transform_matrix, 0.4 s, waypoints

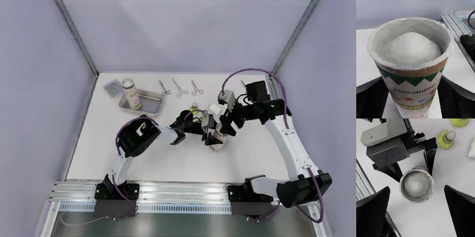R 243 -173 247, 29 63 -72, 89 -45 -3, 83. L 240 -177 132, -15 -99 0, -99 15 -1, 65. Camera -171 16 963, 52 1 -86, 1 -100 -1
right matrix: 0.346 0.894 0.286 0.243 0.637 -0.448 0.628 -0.173 0.689 -0.035 -0.724 0.247; gripper: 0.083
left matrix: -0.011 -0.988 -0.152 0.240 0.003 0.152 -0.988 -0.177 1.000 -0.012 0.001 0.132; gripper: 0.065

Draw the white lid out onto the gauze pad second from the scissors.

right matrix: 0.321 0.890 0.322 0.246 0.631 -0.455 0.628 -0.172 0.706 0.001 -0.708 0.224
left matrix: 0.016 -0.990 -0.140 0.242 -0.020 0.139 -0.990 -0.177 1.000 0.018 -0.018 0.128; gripper: 0.050
